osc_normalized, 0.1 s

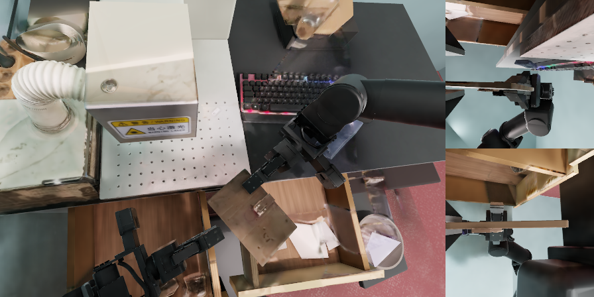R 196 -101 63, -54 83 -12, -5 11 99, 7. L 107 -13 39, 31 -95 -2, 3 -1 100, 39. Camera 157 28 497, 28 -17 -95, -14 -98 14

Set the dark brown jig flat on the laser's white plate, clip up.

[0.005, 0.010, 0.000, 0.004, 0.000, 0.031, 1.00, 0.000, -0.004, 0.010, -0.021, -0.013, -0.005, 0.25]
